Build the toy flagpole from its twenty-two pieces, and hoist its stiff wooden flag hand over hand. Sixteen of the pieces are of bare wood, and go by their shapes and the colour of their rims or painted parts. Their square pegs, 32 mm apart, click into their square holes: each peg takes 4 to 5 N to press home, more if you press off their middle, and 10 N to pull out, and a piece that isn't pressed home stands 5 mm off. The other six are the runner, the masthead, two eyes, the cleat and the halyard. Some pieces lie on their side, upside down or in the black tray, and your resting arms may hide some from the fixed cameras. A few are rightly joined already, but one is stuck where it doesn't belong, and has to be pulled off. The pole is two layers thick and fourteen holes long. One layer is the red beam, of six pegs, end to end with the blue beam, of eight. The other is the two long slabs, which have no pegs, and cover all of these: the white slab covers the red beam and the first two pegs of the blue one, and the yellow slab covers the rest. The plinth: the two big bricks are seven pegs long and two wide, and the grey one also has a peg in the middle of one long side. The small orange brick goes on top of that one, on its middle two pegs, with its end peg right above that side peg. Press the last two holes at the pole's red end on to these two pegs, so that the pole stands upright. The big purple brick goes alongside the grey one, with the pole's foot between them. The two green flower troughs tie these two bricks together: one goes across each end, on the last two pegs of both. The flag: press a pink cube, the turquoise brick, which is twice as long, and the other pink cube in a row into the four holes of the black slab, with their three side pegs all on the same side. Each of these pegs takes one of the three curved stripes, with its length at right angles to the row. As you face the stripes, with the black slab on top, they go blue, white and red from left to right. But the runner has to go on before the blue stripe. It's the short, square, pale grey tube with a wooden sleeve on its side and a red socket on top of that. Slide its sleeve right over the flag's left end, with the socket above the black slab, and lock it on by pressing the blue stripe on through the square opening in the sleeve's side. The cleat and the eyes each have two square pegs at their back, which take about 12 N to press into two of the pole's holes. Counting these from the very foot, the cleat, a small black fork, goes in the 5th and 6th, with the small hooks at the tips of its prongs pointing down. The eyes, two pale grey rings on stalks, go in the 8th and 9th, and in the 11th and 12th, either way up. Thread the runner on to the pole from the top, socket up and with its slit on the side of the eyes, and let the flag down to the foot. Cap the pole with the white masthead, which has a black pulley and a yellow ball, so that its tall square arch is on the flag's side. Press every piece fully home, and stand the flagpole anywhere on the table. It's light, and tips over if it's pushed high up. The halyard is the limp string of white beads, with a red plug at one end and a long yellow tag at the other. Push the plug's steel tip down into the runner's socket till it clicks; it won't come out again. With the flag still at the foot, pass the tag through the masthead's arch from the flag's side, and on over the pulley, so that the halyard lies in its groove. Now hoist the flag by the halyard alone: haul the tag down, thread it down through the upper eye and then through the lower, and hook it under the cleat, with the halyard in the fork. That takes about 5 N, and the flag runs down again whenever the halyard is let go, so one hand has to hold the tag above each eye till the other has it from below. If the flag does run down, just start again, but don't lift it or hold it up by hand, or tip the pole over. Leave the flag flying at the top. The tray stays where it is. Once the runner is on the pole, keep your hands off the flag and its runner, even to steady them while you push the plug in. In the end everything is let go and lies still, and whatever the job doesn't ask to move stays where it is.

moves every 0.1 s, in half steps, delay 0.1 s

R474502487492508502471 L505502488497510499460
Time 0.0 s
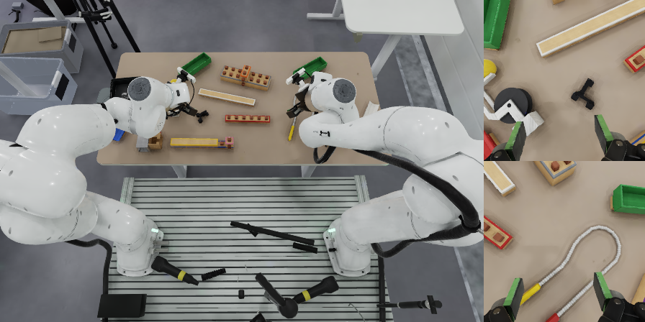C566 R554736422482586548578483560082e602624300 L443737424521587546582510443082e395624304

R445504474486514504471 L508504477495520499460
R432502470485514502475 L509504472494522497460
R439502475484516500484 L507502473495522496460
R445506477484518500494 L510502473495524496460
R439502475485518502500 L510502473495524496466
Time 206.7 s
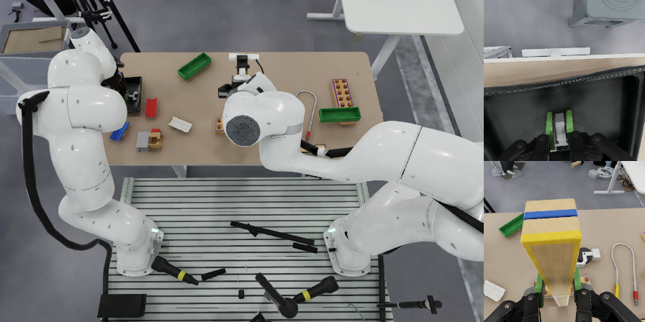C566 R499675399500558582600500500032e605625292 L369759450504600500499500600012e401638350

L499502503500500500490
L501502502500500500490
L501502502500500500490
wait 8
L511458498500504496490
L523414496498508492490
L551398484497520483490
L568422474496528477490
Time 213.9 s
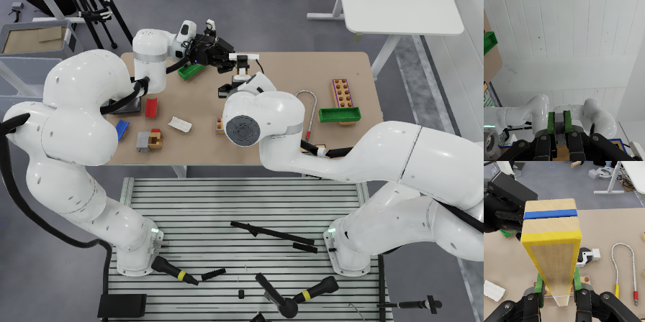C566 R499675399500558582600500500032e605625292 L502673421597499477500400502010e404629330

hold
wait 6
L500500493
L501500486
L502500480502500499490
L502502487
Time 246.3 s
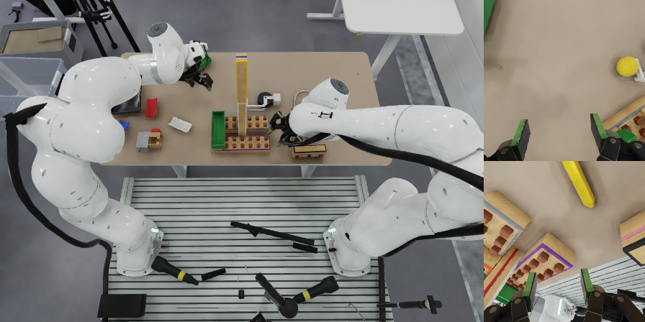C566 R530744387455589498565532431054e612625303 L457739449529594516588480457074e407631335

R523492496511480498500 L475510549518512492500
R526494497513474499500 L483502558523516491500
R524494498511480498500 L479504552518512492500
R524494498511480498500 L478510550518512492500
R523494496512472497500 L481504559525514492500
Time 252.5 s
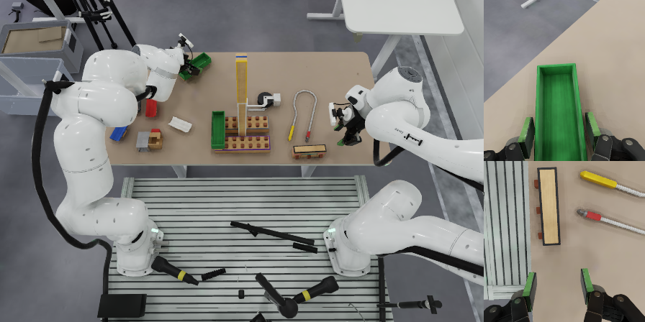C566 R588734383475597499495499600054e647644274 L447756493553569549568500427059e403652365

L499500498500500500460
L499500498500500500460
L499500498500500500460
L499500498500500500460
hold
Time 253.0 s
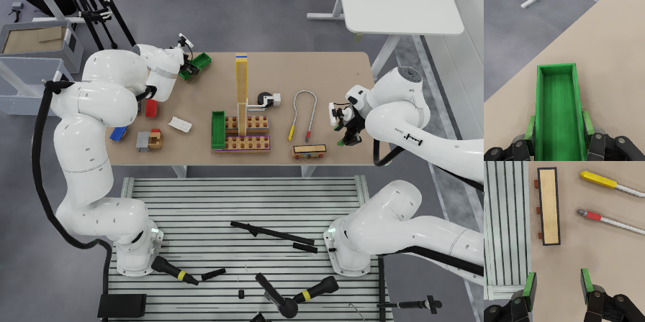C566 R589734383475597499495499600054e647644274 L447756493553569549568500427053e403651365

hold
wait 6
L502458483497500502490
L501416467494498506490
L502416443489496509490
L500458433484494512490
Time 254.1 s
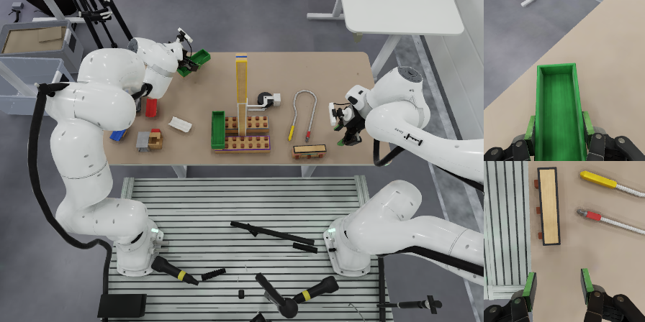C566 R589734383475597499495499600054e647644274 L447745488551571548569500427053e404645359

L499492434482494513490
L500484461491494508490
L499474454491496508490
L497478444487494510490
L502472432485494511490
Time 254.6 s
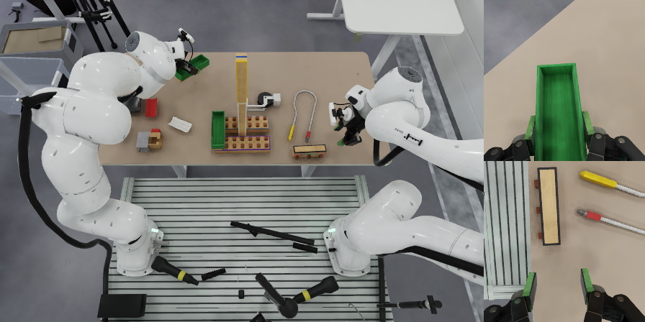C566 R589734383475597499495499600054e647644274 L447740474543581541572497431053e406636345

L501474453491496508490
L497482455489494509490
L499480450488494511490
L502468432488494511490
L497472451492494509490
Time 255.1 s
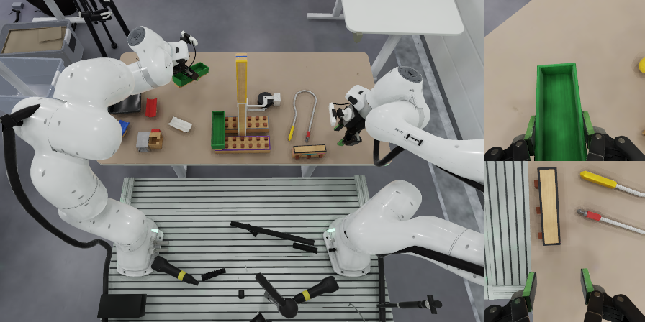C566 R589734383475597499495499600054e647644274 L448733459534588533576495435053e405630333

L495482456492494509490
L501482451490494510490
L503468433488494511490
L498470453492494509490
L498478457492494509490
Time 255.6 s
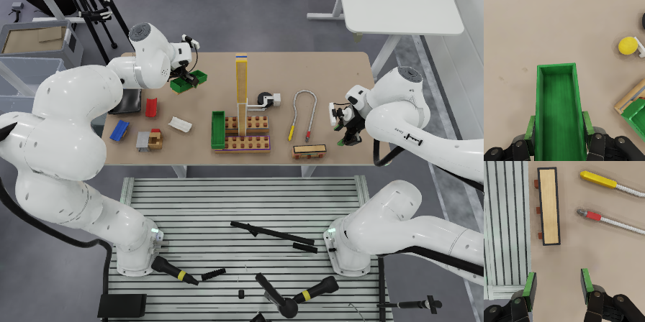C566 R589734383475597499495499600054e647644274 L447726444525593526580495440053e401626321

L504482451491494512490
L504468435489494513490
L499472454493494508490
L501484458493492508490
L509488448494488510490
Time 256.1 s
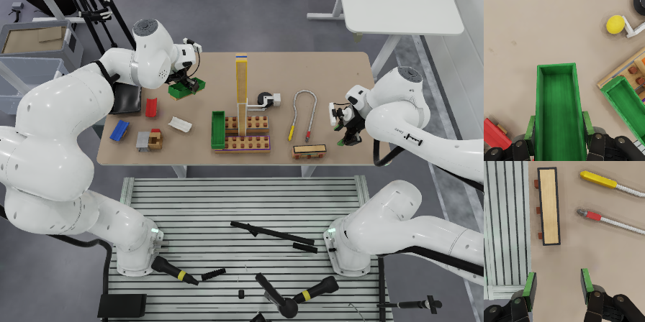C566 R589734383475597499495499600054e647644274 L448721431516597518583497445053e398624311

L516476433493488511490
L508478454497492506490
L509492460499488505490
L524500454500482504490
L534494434501480506490
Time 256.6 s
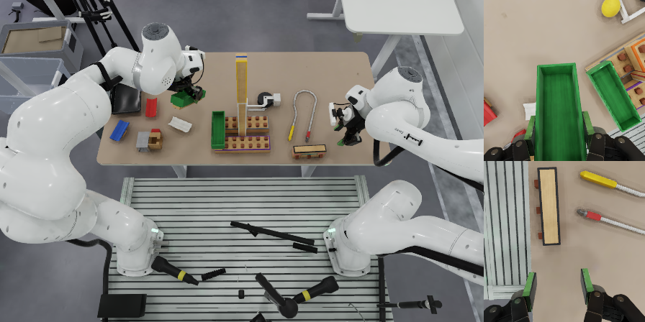C566 R589734383475597499495499600054e647644274 L452718415508599515590499456053e396624302

L519492457502486503490
L517500462502486503490
L529504458504480502490
L541502439505478501490
L524498458505484501490
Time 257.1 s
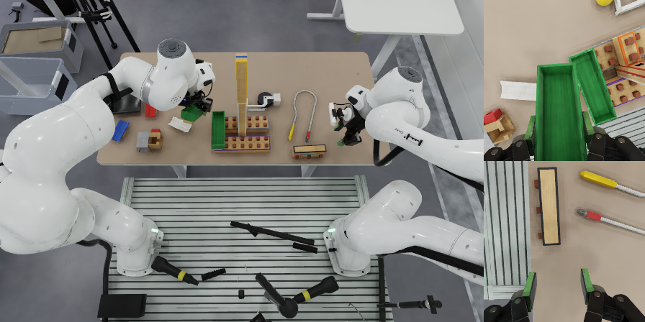C566 R589734383475597499495499600054e647644274 L459718403504599516595501470053e395624295

L520502463503484501490
L532502456503480501490
L544502440505478501490
L526498457505484501490
L522500462504486500490
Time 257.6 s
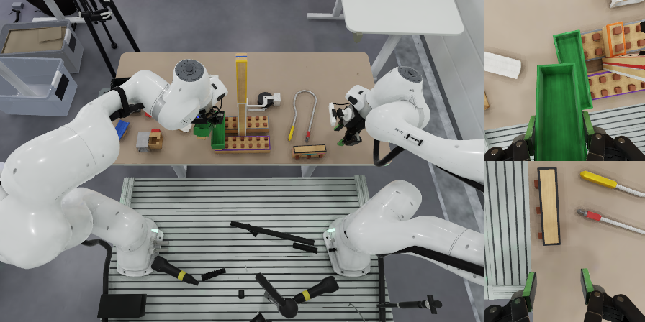C566 R589734383475597499495499600054e647644274 L467719389500598520599503487053e394626287

L530502457504480500490
L541502439505478501490
L528500456504484500490
L525500463504484500490
L531502454506480499490
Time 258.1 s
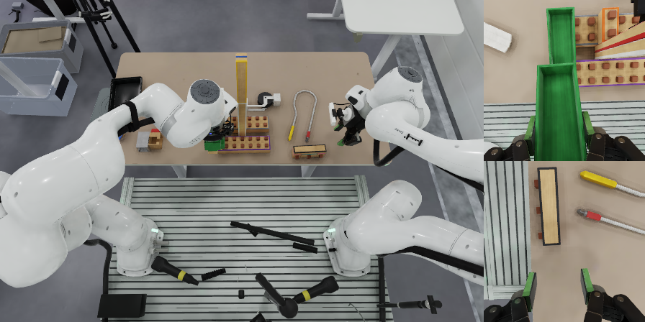C566 R589734383475597499495499600054e647644274 L474719377497597522600502504053e394627281

L543502438507480500490
L527498459504486500490
L529502467504486500490
L543506463506482499490
L558508448509482499490
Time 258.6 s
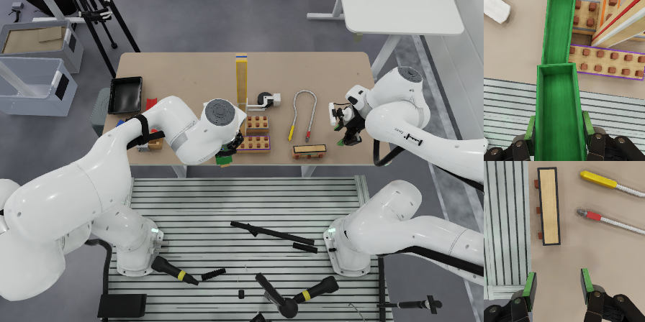C566 R589734383475597499495499600054e647644274 L482721365494597525598501520053e395628277

L537502469507488500490
L541506504507500500490
L559512521510506501490
L578520522513508499490
L552510514509504499490
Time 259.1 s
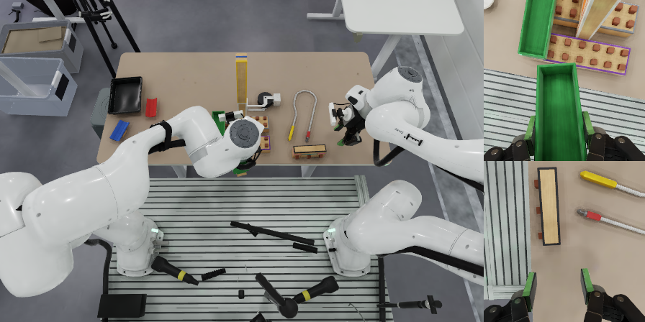C566 R589734383475597499495499600054e647644274 L495723361493594532597499523053e401628280

L543506526509508499490
L550508538511514503490
L567518544513516502490
L549514532507510500490
L542508536512510500490
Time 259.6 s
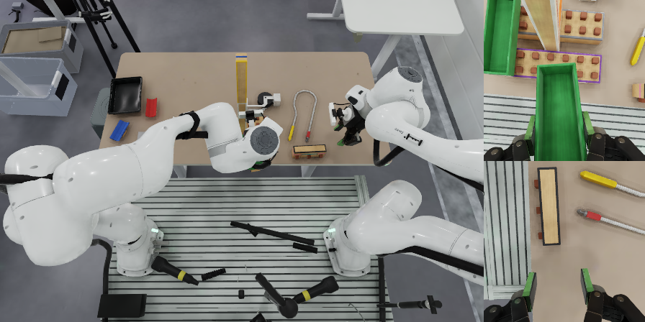C566 R589734383475597499495499600054e647644274 L507727368495591540599499514053e410626294

L544510544515512503490
L559518554517512502490
L545514541509506499490
L533508545513504499490
L530506552522506501490
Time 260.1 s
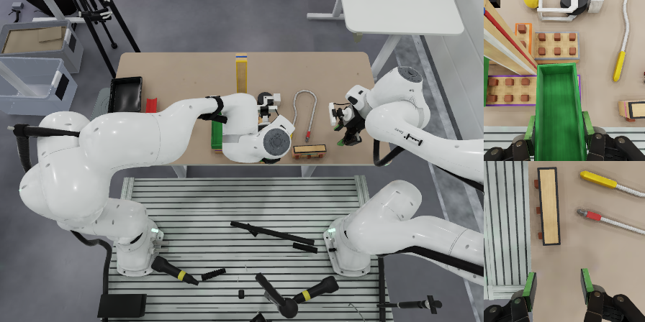C566 R589734383475597499495499600054e647644274 L517731379497586550600500505053e415627314

L538516561523506500490
L529516541511502498490
L523506544515502498490
L521498548521502500490
L526512549520502498490
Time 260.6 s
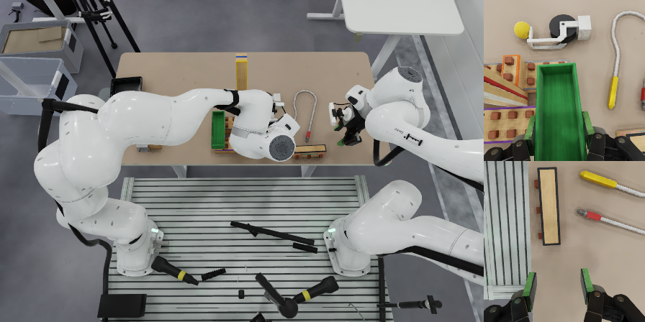C566 R589734383475597499495499600054e647644274 L522733392498577564600501502053e418631328

L523518544511502498490
L512512532508502498490
L506510518506500499490
L504514514
L505514516503500498490
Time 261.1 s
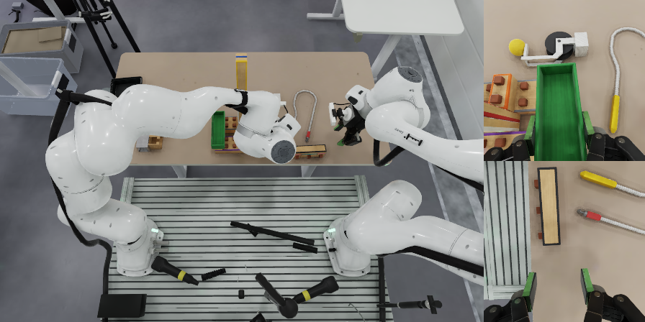C566 R589734383475597499495499600054e647644274 L524738400498571570600501501053e422635336

L506510515
L506508510
L507508508503502498490
L506508510
L507508508
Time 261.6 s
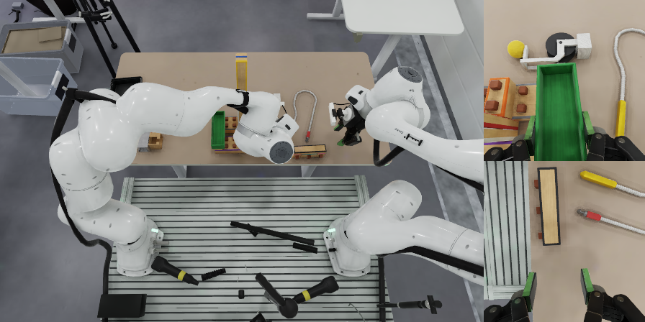C566 R589734383475597499495499600054e647644274 L523741403498570571600501501053e423636338

L506502506
L507498505
L507498500
L507498500
L507498500
L507498500
L507498500
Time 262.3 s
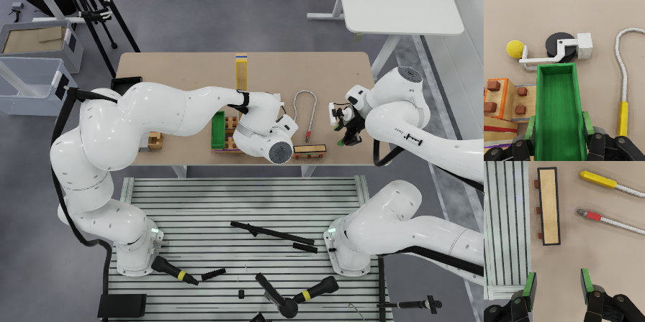C566 R589734383475597499495499600054e647644274 L523742404498570572600501501053e423637339

L505498501
L504498500
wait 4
L498506501
L496510500
L493514500501500497490
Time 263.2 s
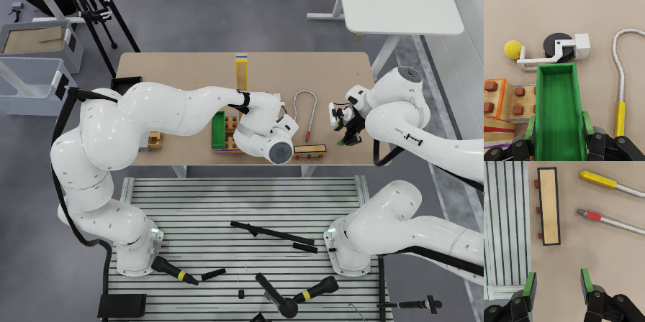C566 R589734383475597499495499600054e647644274 L524742404499570572600500501053e423637339

L494512501
L497506502
hold
hold
hold
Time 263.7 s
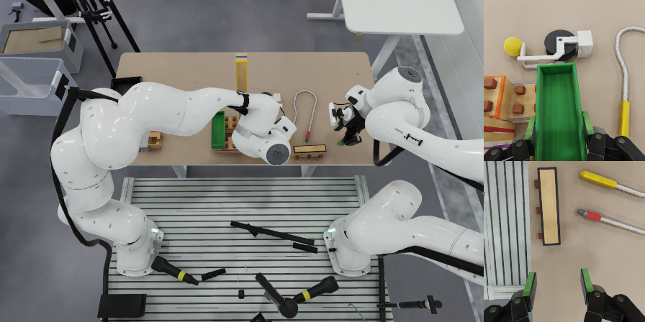C566 R589734383475597499495499600054e647644274 L523744404500569572600499501053e423637340

L500502500
L500506500
L500512500
L500514500
L500512500
L501514497
L502518499
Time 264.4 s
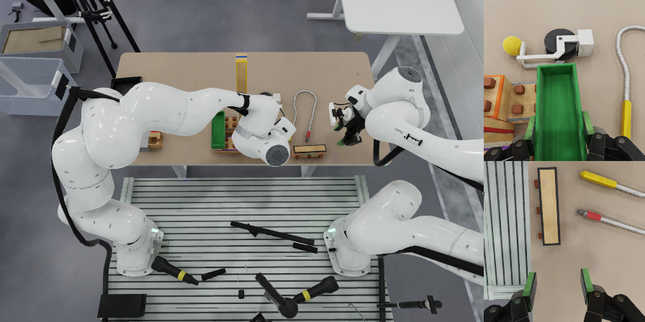C566 R589734383475597499495499600054e647644274 L523746404500569572600499501053e423638340

L502518499
L502516499
L502520499
L502524499
L502528499
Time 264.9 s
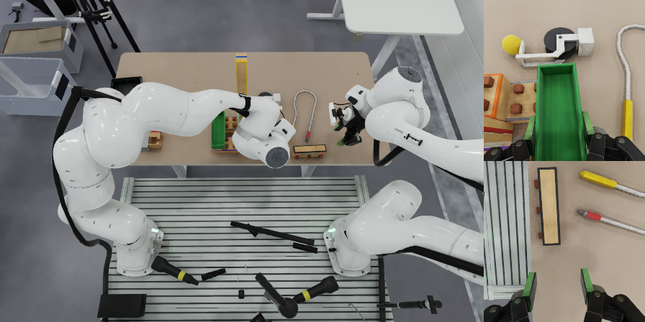C566 R589734383475597499495499600054e647644274 L523747404500568573600500501053e424638341

L502532499
L502534499
L502538499
L501538497
L500500500500500500490
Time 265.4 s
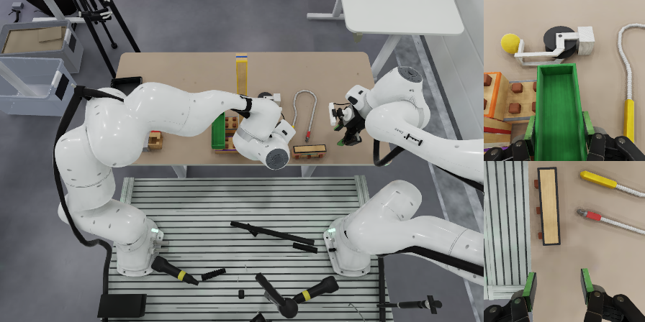C566 R589734383475597499495499600054e647644274 L523748404500568573600499501053e425639341

hold
L499500498
hold
R472506495 L499500498500500500514
R443514489 L499500498500500500511
R431518489 L499500498500500500511
